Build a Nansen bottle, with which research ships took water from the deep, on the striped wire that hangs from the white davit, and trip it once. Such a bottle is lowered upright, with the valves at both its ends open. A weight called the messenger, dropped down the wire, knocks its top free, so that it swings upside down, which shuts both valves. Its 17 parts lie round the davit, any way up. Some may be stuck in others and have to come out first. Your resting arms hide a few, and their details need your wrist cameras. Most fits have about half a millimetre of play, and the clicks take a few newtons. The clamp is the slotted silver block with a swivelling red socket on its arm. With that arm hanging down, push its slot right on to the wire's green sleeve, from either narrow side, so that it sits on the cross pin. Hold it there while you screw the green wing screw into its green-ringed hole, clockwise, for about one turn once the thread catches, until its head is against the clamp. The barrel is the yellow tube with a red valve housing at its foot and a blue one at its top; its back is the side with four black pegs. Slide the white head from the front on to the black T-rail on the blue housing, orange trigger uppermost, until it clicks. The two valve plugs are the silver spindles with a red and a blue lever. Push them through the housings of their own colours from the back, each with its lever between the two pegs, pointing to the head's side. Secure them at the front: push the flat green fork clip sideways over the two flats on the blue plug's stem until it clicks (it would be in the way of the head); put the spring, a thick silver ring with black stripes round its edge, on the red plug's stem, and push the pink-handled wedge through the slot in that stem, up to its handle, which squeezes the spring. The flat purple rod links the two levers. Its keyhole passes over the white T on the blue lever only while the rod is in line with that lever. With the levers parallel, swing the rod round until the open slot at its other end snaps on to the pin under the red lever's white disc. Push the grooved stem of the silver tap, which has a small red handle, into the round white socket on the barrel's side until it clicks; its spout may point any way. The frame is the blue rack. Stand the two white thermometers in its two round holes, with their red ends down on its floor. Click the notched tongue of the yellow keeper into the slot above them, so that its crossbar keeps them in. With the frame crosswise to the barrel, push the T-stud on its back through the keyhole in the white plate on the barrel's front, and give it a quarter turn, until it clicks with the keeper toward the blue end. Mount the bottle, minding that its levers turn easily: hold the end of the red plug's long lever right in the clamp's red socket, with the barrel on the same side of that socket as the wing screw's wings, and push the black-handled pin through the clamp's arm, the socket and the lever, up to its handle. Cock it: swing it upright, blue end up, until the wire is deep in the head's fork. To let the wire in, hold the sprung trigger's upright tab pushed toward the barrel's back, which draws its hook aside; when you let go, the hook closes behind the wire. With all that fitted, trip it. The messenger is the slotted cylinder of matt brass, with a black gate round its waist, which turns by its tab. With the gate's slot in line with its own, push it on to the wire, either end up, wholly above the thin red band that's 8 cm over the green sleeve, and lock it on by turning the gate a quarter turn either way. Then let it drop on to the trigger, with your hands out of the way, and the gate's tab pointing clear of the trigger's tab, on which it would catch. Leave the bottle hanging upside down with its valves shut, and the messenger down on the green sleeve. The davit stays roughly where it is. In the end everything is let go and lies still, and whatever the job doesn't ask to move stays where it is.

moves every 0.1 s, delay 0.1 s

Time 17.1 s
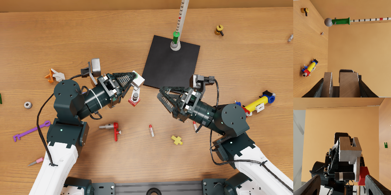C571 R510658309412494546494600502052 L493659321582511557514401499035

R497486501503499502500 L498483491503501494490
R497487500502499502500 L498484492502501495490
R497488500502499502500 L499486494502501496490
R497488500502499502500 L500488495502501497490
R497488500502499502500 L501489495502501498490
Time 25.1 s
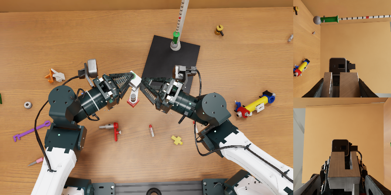C571 R498655314411493545493600502052 L492654319582505556509400496035

R498500502
hold
R500497500
R500498500
R500498500
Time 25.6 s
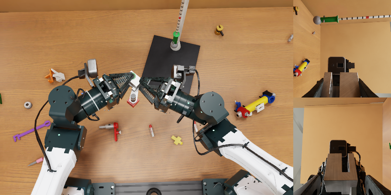C571 R497655315411494545494600502052 L492654319582505556509400496035

R500498500
R500498500
R500498500
R500498500
R500499500500500500460
R500499500500500500460
R500500500500500500467
R500500500500500500466
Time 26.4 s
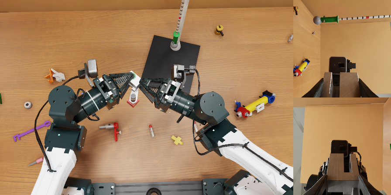C571 R497655315411493545494600503035 L492654319582505556509400496035

R500500500500500500466
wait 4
L500500500500501500524
L500500500500501500524
L500500500500500500520
L500503500
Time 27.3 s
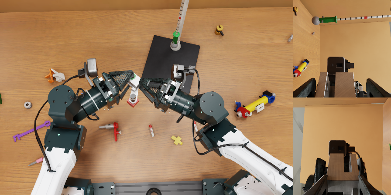C571 R497655315411493545494600503035 L492653319582504557508400495058

L500504500
L500504500
L499506500498501500500
L497508499497501501500
L494507499
L492506499
L487502499500501500500
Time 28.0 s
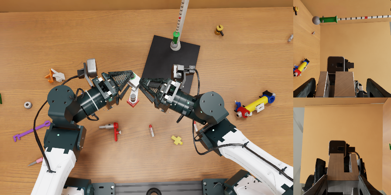C571 R497655315411493545494600503035 L491654319582505557508400496058

L485499497
L482496496501502501500
L481492496502502501500
L477500500499502501500
L474511503496502501500
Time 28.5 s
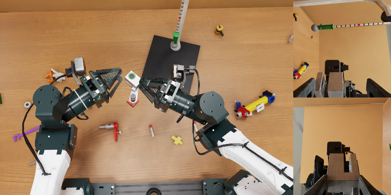C571 R497655315411493545494600503035 L483649320580503559508401494058

L474518509492500502500
L476520513490499502500
L484521520490496504500
L490524527489493505500
R504497500501500499490 L495532532487490508482
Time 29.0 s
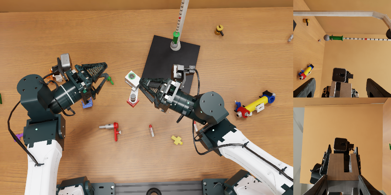C571 R497655315411493545494600503035 L474655326577513562510401508058

R507494501503500498490 L497538535485487510482
R507493501504500498490 L497532526489490509491
R508492504507501496490 L496534524489489512500
R510495507509502493490 L497539524486489514500
R508496506509501494490 L498533519489492511500
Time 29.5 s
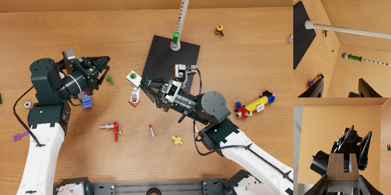C571 R499655316411496546499600505035 L475666336567533567519406528040

R511494507513501492490 L495537518489491513500
R513494508515501488490 L496541517487491516500
R518492509519502485490 L498548516485492519500
R519488509522501484490 L496551515485492522500
R520487507524500483490 L494549511485493523500
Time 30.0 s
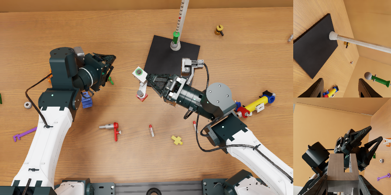C571 R504654319413504549515597519035 L476679342553556564532417546040

R521489506525499483490 L493547508486494524500
R521489503525498482490 L492545505487495525500
R522489502524498482490 L491544503488496526500
R522488501525497482490 L490542500488497527500
R522488502525496482490 L488541498488498527500
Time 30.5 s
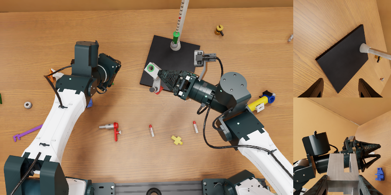C571 R513651322416512552537583541035 L476693343531578554550438560040

R521496508523495481490 L488538496489499528500
R521503513522494480490 L487536495489500528500
R522507519522494481490 L487532494489501529500
R522511524522493481490 L486530494490501529500
R525513527522492481490 L486527494491502528500
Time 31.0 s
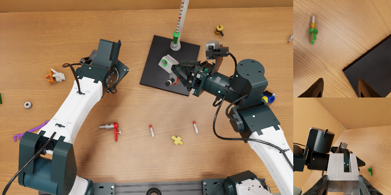C571 R523651328418519555554559561035 L475703342505590543567465566040

R526513528522491482490 L485525493491503528500
R518509519517492487490 L486520494493502521500
R519510517516492488490 L486520496494503519500
R523511519516491488490 L486522496494503518500
R522511518513493490490 L488522495494503516500
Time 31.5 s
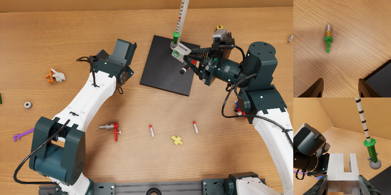C571 R532654338420523555560532574035 L473707342486591538575485565040

R522512516513493491490 L489522495494502513500
R520510513513492492490 L489520496495502511500
R522510514512493493490 L490520497495502509500
R516510509508493495490 L492519497495502508500
R513508506507494496490 L491518495495501507500
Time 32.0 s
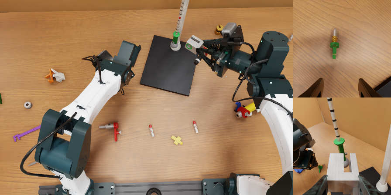C571 R541657345421524556559513579035 L471711342478591536577493564040

R512506505506494497490 L490518495495500506500
R513506506505495497490 L489518494495500505500
R511507505504496498490 L489518494495500505500
R510507504504496499490 L489519492495500505500
R508506502502496500490 L489519491494500505500
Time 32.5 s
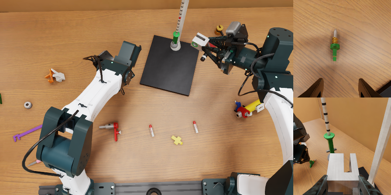C571 R545658347420524555558502582035 L471712343478590537577493563040

R508505503502496500490 L489518491494500505500
R509505503502496500490 L490516492494500505500
R509506503502497500490 L491515492495500505500
R507506502500497501490 L491515493495500505500
R505506501499497502490 L491515493495500505500
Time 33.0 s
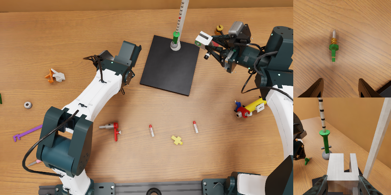C571 R547659349420524556557497582035 L471712343478590537577493563040

R504505500498497502490 L491515492495500505500
R503505499498498503490 L491515492495500505500
R503505500498498503490 L491515492494500505500
R503505499497498503490 L491515492494500505500
R503507499497498503490 L492515493495500505500
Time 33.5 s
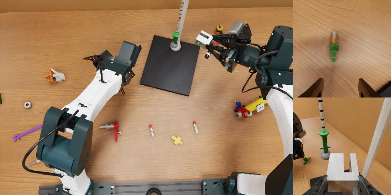C571 R547658349420523556556495583035 L471712343477590537577494563040

R503506499497498503490 L492515493495500505500
R503506499497498503490 L491514493495500505500
R503507499497498503490 L491514493495500505500
R503506499497498503490 L491514493495500504500
R503506499497498503490 L492514492495500504500
R503506499497498503490 L492514492495500504500
R503506499497498503490 L492514492495500504500
R503506499497498503490 L492514492495500504500
R502506499497498502490 L492514493495500504500
R501505499497498502490 L492514492495500504500
R500503499 L492514493495500504500
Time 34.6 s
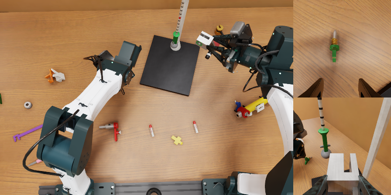C571 R548659349419523554555498584035 L471712343477590537577494563040

L492513493495500504500
L492513493495500504500
L492512493495500504500
L493511493496500504500
L492511493496500504500
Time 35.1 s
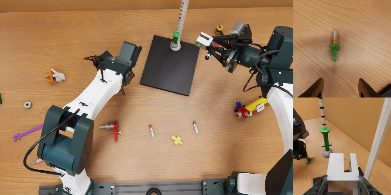C571 R548660349418523553554499584035 L471713343477590536577495563040

L493511493496500504500
L493511493496500504500
L493511493496500504500
L493511493496500503500
L493511493496500503500
L493511493496500503500
L493511493495500503500
L493515494496500503500
L492518495496500504500
L491523495496500504500
L490526494495500504500
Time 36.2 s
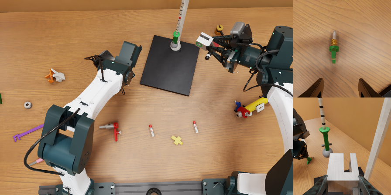C571 R548660349418523553554499584035 L471714344477590537578494563040

L489525492494499504500
L488524491494499504500
L487524492495499504500
L486524492495499504500
L486523490494499504500
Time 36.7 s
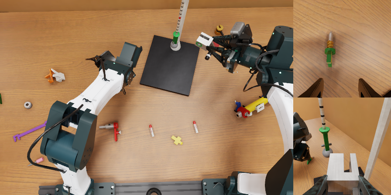C571 R548660349418523553554499584035 L471717345477590538578494563040

L486523490494499504500
L487523491494499504500
L487522490494499504500
L487520489494499504500
L488517489495499504500
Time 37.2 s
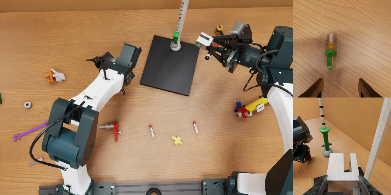C571 R548660349418523553554499584035 L470719345476590537577495563040

L488516490495499504500
L488516489495499504500
L488516489495499504500
L488516489495499504500
L488516490495499504500
L488516490495499504500
L490513492496500503500
L492510493497500502500
